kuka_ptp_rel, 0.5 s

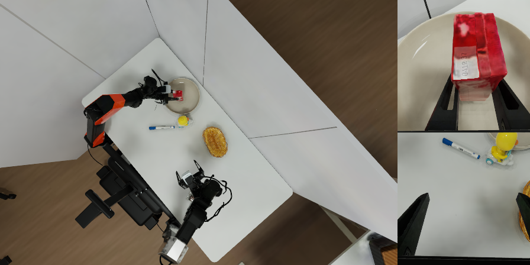R joints 18 104 -95 47 50 -48, 307 -112 226, 13 84 -53, 99 -15 0, 89. L joints -5 127 -64 -31 -34 17, 502 217 59, 69 -58 -44, -64 -77 0, 29. Camera 417 -72 1130, 4 5 -100, 76 -65 0

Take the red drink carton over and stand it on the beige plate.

R: GRIP(89.5)
L: PTP_REL {A1 -0.02, A2 1.41, A3 1.35, A4 -2.72, A5 0.00, A6 -0.03}
L: GRIP(19.0)
